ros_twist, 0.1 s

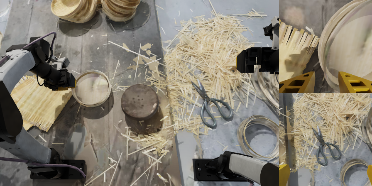R 279 -350 321, 49 1 -87, 1 -100 -1, 94. L 320 295 81, 0 -29 -96, 8 -95 29, 27. Camera -23 -14 801, 40 2 -92, 0 -100 -2

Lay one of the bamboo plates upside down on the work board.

right_twist: {linear: {x: 0.000, y: 0.000, z: 0.000}, angular: {x: 0.00, y: 0.00, z: 0.00}}
right_gripper: {position: 0.094}
left_twist: {linear: {x: 0.001, y: -0.003, z: -0.018}, angular: {x: 0.00, y: 0.00, z: 0.00}}
left_gripper: {position: 0.027}
